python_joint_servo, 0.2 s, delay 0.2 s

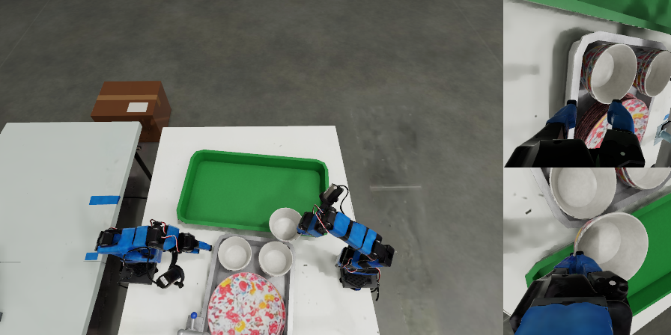R joints 27 -30 12 90 1, 78 -148 159, 13 29 -95, 42 85 32, 2. L joints -4 -52 44 65 4, 10 138 133, 3 -55 -83, 6 -83 55, 39. Camera -199 -33 934, 53 4 -85, 5 -100 -1
right.servo_j([0.470, -0.521, 0.212, 1.564, 0.024])
right.gripper.move(0.002)
left.servo_j([-0.075, -0.900, 0.768, 1.135, 0.068])
left.gripper.move(0.039)

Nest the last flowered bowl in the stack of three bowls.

right.servo_j([0.167, -0.497, 0.177, 1.586, 0.006])
right.gripper.move(0.000)
left.gripper.move(0.040)
